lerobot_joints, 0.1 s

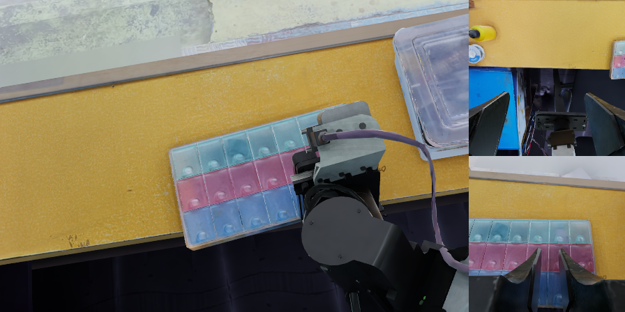R joints 56 84 14 48 46 18, 264 -60 67, 95 13 -27, 13 -99 -3, 20. L joints 12 86 111 -86 4 11, 280 303 316, 49 3 -87, 1 -100 -3, 87. Camera 3 -7 712, 39 5 -92, -13 -99 -10
{"right_j1.pos": 56.5, "right_j2.pos": 84.1, "right_j3.pos": 13.9, "right_j4.pos": 47.8, "right_j5.pos": 46.0, "right_j6.pos": 18.3, "right_grip.pos": 23, "left_j1.pos": 12.1, "left_j2.pos": 85.7, "left_j3.pos": 111.1, "left_j4.pos": -86.3, "left_j5.pos": 4.4, "left_j6.pos": 10.8, "left_grip.pos": 100}

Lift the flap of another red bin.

{"right_j1.pos": 56.4, "right_j2.pos": 86.8, "right_j3.pos": 11.7, "right_j4.pos": 52.2, "right_j5.pos": 47.0, "right_j6.pos": 18.3, "right_grip.pos": 25, "left_j1.pos": 12.1, "left_j2.pos": 85.7, "left_j3.pos": 111.1, "left_j4.pos": -86.3, "left_j5.pos": 4.4, "left_j6.pos": 10.8, "left_grip.pos": 100}
